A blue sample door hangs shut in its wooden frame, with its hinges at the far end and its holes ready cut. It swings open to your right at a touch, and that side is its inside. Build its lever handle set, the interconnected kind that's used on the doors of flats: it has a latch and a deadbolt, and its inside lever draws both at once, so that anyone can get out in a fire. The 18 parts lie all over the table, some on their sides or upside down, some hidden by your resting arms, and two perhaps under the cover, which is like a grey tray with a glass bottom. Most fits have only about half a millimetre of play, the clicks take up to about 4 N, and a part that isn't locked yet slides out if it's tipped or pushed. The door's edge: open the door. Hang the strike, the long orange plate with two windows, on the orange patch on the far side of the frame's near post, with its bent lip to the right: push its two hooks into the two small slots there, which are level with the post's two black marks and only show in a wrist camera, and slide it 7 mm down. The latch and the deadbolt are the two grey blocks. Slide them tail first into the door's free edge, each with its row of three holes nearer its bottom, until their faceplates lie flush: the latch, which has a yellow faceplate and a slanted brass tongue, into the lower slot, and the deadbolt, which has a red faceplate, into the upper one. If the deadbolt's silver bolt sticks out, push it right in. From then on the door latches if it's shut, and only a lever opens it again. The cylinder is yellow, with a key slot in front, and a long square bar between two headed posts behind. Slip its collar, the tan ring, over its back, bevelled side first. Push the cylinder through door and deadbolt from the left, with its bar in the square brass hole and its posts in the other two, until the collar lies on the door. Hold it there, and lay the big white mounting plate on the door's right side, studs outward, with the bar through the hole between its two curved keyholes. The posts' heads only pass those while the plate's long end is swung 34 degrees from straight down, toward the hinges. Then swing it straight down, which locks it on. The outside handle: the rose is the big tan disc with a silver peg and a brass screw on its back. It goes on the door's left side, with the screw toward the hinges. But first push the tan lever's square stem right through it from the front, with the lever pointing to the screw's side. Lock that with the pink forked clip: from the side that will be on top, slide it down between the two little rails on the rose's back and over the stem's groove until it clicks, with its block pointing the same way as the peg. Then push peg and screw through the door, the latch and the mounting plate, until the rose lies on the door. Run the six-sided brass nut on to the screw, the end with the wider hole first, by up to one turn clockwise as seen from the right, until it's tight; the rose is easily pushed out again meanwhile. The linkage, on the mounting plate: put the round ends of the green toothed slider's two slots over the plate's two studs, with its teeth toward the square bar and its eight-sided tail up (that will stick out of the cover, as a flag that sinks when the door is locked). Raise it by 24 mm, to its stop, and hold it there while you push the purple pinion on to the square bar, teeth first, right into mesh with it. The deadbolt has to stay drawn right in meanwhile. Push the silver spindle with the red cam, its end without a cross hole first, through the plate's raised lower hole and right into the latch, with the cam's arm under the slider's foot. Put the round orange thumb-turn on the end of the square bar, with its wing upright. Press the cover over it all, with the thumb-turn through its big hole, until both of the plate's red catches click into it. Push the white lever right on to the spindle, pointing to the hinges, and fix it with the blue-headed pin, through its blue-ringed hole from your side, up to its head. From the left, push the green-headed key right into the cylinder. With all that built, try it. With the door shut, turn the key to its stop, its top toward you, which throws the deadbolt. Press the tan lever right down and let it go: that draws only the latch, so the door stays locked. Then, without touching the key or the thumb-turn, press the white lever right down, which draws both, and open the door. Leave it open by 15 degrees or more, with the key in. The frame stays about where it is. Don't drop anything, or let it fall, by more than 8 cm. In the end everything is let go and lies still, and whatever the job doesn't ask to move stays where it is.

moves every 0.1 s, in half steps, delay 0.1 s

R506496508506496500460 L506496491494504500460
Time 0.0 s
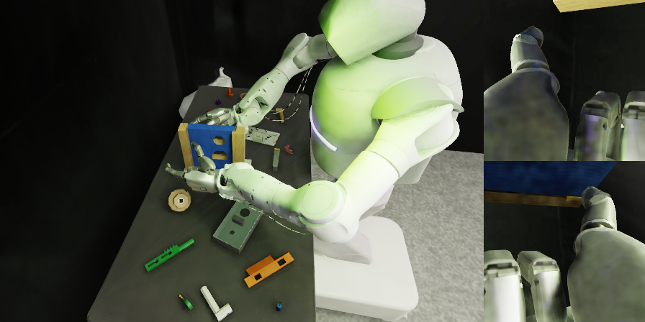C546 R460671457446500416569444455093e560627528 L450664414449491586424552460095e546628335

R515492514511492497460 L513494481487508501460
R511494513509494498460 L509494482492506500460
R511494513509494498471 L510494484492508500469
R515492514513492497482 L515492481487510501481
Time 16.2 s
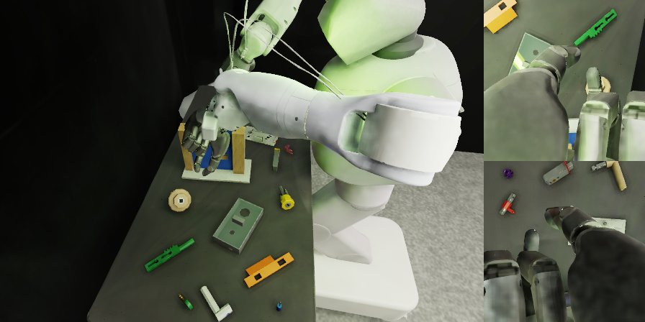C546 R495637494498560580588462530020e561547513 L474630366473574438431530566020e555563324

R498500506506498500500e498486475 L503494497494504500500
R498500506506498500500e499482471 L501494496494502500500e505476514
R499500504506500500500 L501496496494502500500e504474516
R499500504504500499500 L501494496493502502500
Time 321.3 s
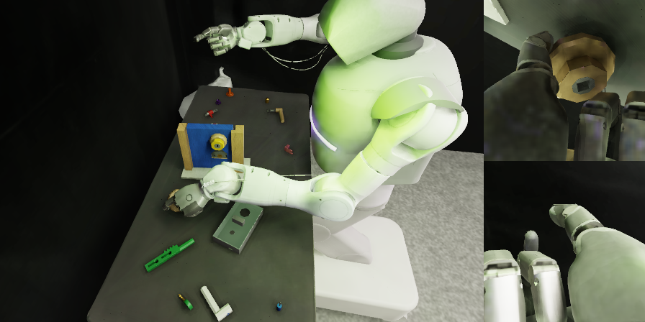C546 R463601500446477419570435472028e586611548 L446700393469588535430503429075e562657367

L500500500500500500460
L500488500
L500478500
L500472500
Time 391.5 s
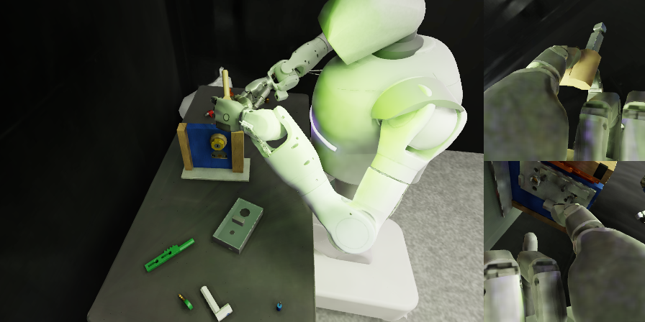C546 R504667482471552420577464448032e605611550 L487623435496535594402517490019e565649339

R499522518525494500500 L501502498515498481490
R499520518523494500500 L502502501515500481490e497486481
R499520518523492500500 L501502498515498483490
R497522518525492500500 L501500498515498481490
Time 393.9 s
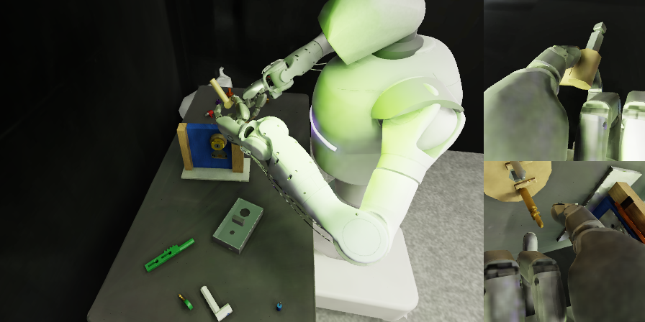C546 R504685496482592465588500453031e602616549 L488624434499489599426567507019e563637325

R499504504506498500500 L501500498507498489490
R499506504506498500500 L500500500509500490490
R498506506508498502500 L502500501509500490490
R500506506506498502500 L502500501508500492490e496488491
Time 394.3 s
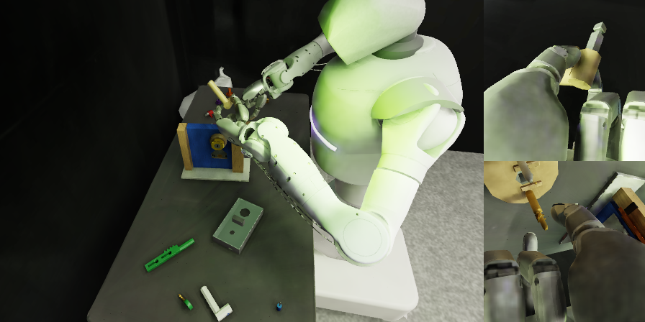C546 R504686497482594469589502455031e602616548 L488624434496483599431571510019e563636325

L502502499515498483490e500492494
L499502496521498477490
L502502499524498473490
L502500499524498473490
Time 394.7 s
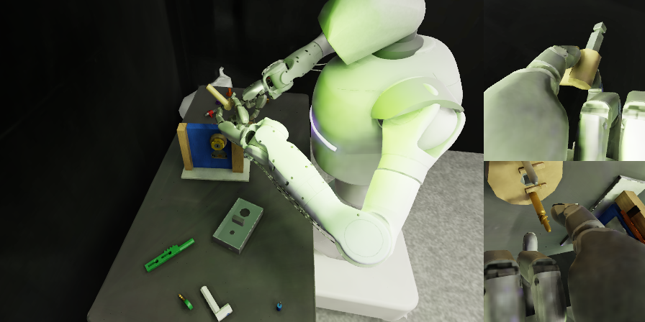C546 R504686498482594471589503455031e602616548 L488625433492472596441579518019e564637325

L502502499523498475490
L502502501521498477490
L502502501518498480490e506506502
L501500498514498485490e504502499
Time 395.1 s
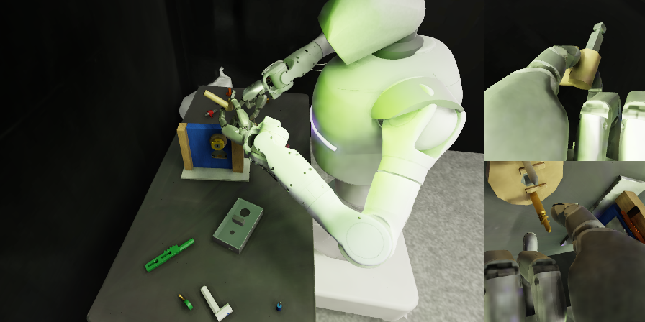C546 R504686498482594471589503455031e602616548 L488625433484459590456584530019e567640326

L501500498506498493490
hold
hold
hold
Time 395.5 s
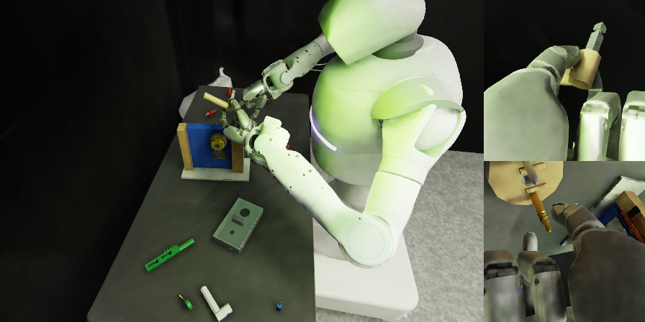C546 R504686498482594471589503455031e602616548 L488625433481457588459585533019e567641326

hold
R497510495
R494522492
R496516493
R498516493
R496522493502500499500
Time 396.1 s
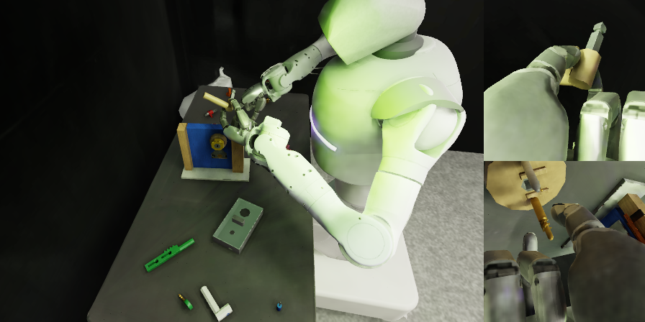C546 R503690497482594471589503455031e601620547 L488625433481456588459585533019e567641326

R496516493
R496516493
R496520493
R498518493
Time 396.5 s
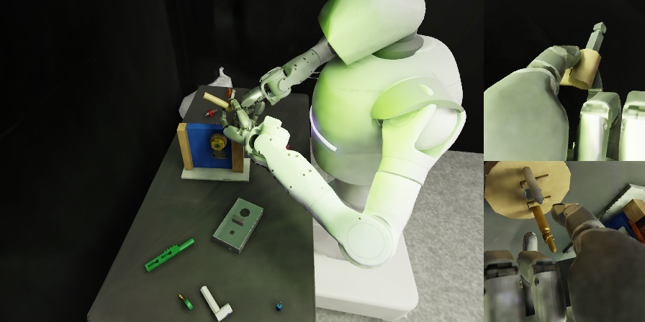C546 R502693496483594472589503455031e601623546 L488625433481456588459585533019e567641326

R499508496498498499470
R499500498498498499470
R500500500500500500494
hold
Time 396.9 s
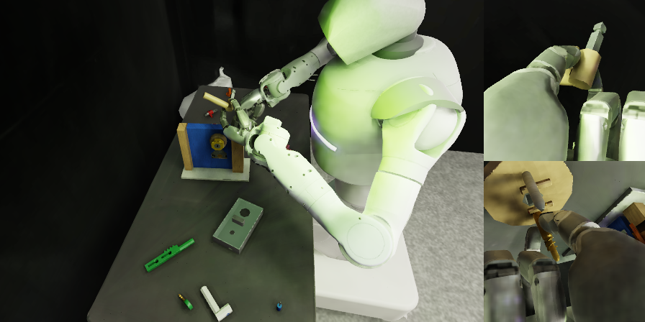C546 R502695495483594472590503456006e600625545 L488625433481456588459585533019e567641326

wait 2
R500488500
R500476500
R500472500
R500472500
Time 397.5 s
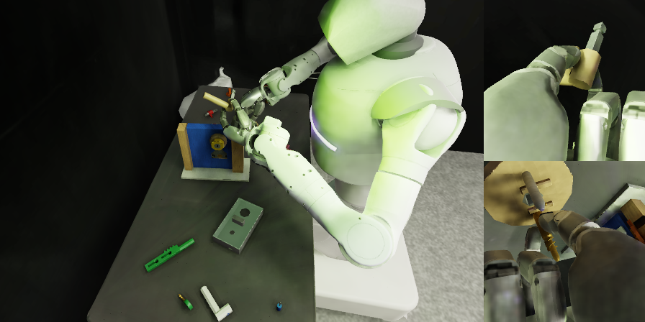C546 R502692495483594472590503456006e601624546 L488625433481456588459585533019e567641326

R500472500
R499474502e506494502
R498474501e506496502
R501486498
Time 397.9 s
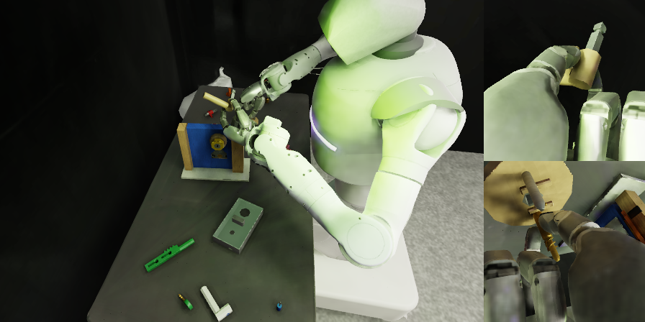C546 R502687495483594472590503456006e601621547 L488625433481456588459585533019e567641326

R500496500
hold
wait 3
R499488498498500501496
R499476496494500500496
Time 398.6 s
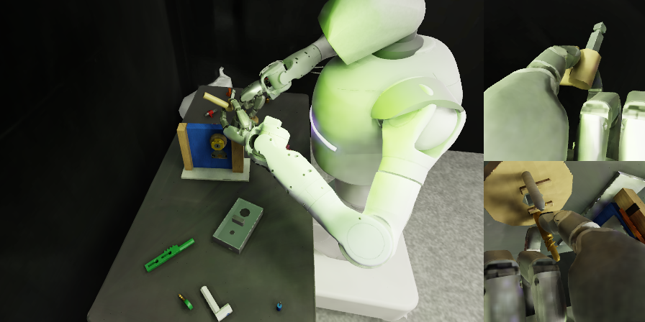C546 R502685495483594471590503456006e601620547 L488625433481456588459585533019e567641326

R498472493494500500496 L499498502
R499482496
R498482493493500502496
R496478491489500501496
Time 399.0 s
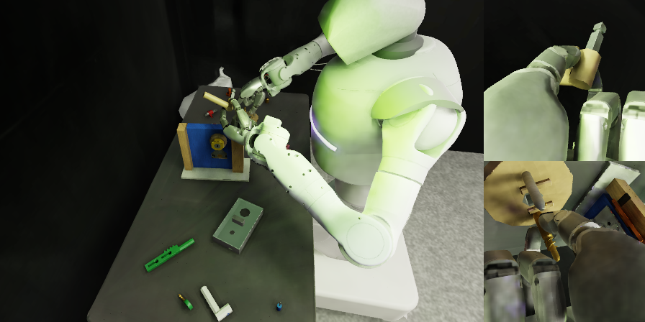C546 R502680494482593468590502456006e602618548 L488625433481456588459585534019e567641326

R496476491487500501496
R497474489487500503496
R497474489489500503496
R498486493493500502496
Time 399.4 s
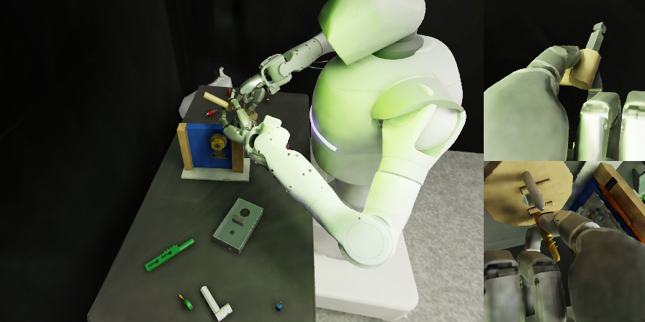C546 R501675491481589459590499456006e602616548 L488625433481456588459585534019e567640326

R498486493493500502496 Le496490493
R496478491489500501496 Le496490493
R497474489487500501496
R497474489487500503496
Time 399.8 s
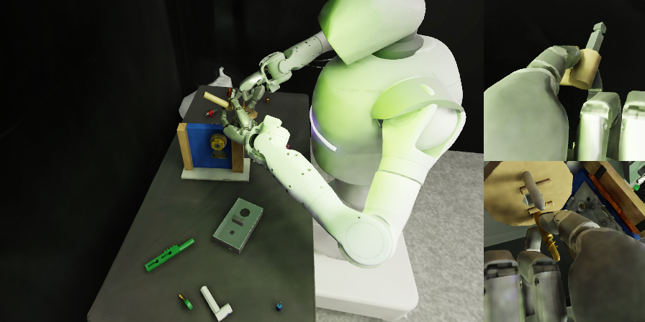C546 R500671490480586453590497456006e602615549 L488625433482456588459585534019e566639326

R497474489489500503496
R496476491489500501496
R495476488489498503496
R495474488489500503496
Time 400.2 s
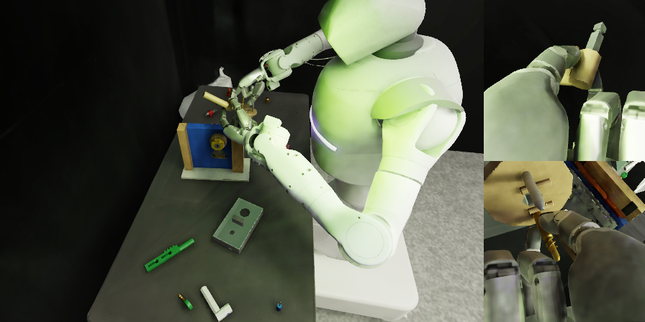C546 R499666487479581446590495456006e602613549 L488625433481456588459585534019e566639326

R497474489487500501496
R496474491487500503496
R496476491489500503496
R497476489489500501496
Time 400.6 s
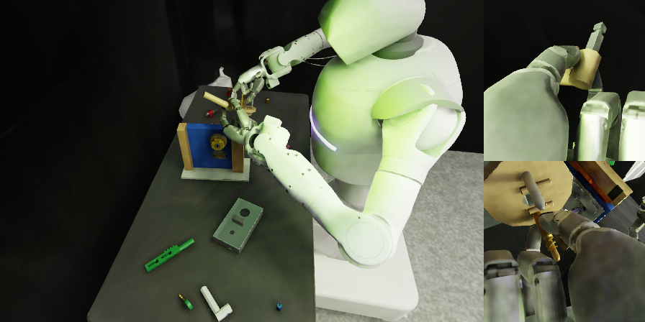C546 R498660485477576439590492457006e603612550 L488625433481456588459585534019e566639326

R497476489487500501496
R495474488487500503496
R495474488489500503496
R497474489489500503496
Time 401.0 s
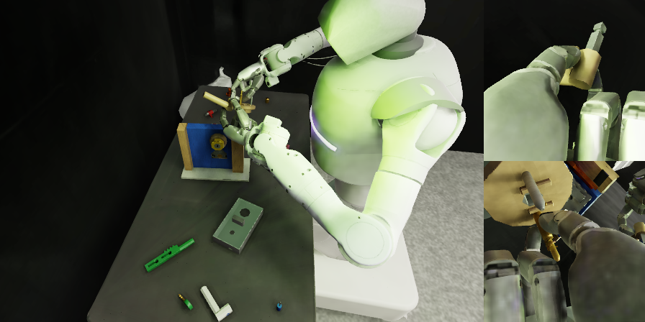C546 R498655483476570432590490458006e603612550 L488625433481456588459585534019e566639326

R497474489487500503496
R497476489487500501496
R495476488487500503496
R495474488489500503496
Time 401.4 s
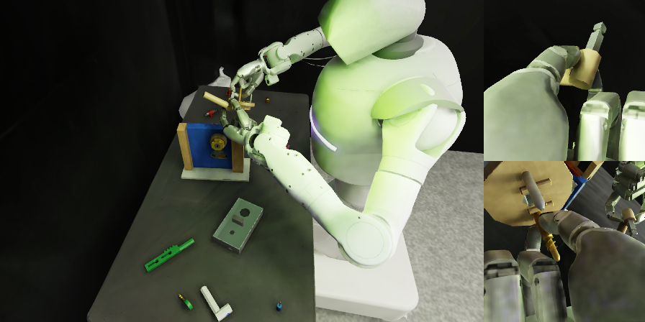C546 R497649480475563426590487459006e603612550 L488625433481456588459585534019e566639326

R497474489489500503496
R497474489487500503496
R497474489487500501496
R495474488487500501496
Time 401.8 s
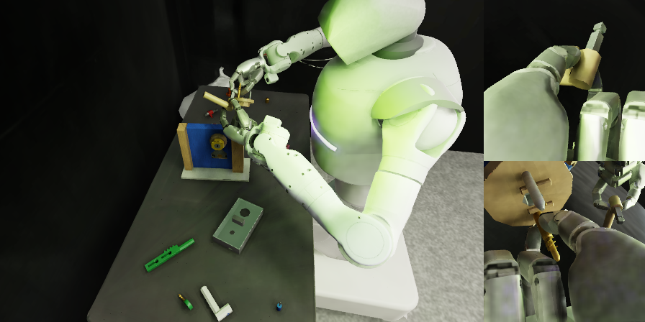C546 R496644478474556421590485460006e603613549 L488625433481456588459585534019e566639326

R495474488487500503496
R497474489489500503496
R497474489489500503496
R495474488487500503496
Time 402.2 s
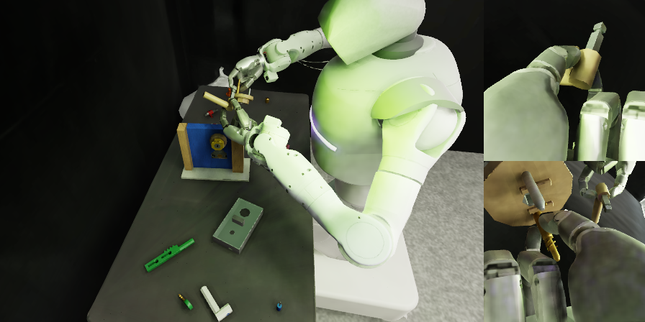C546 R495639476473548417591483461006e602615549 L488625433481456588459585534019e566639326

R495474488487500503496
R497474489487500503496
R497474489487498503496
R495474488487500501496
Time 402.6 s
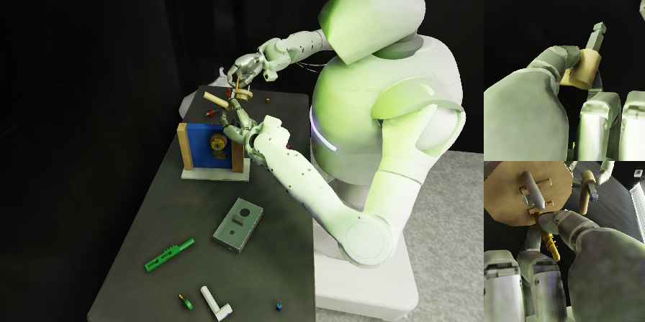C546 R494633473473540412591481463006e602617548 L488625433481456588459585534019e566639326

R495474488489500501496
R497472489489500503496
R497472489487500503496
R497474489487500503496
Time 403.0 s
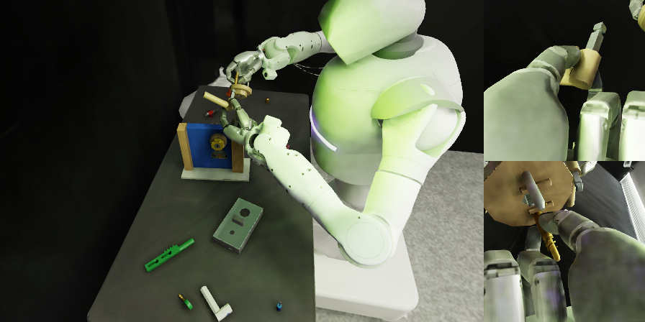C546 R493628471473532409591479465006e601620547 L488625433481456588459585534019e566639326

R495474488487500503496
R495474488487500503496
R497474489487500503496
R497474489487500501496
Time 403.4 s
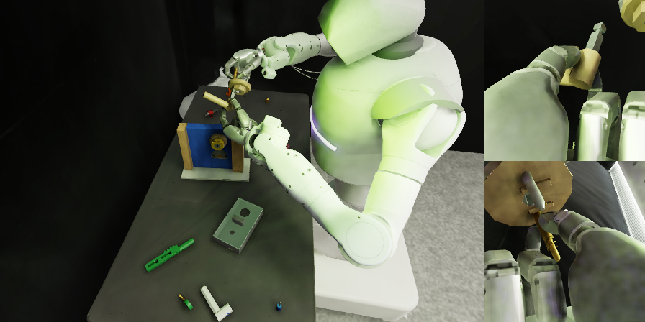C546 R493623469472522407592478467006e600624545 L488625433481456588459585534019e566639326

R495474488489500501496
R497476489489500503496
R498486493493500502496
R498486493494500500496
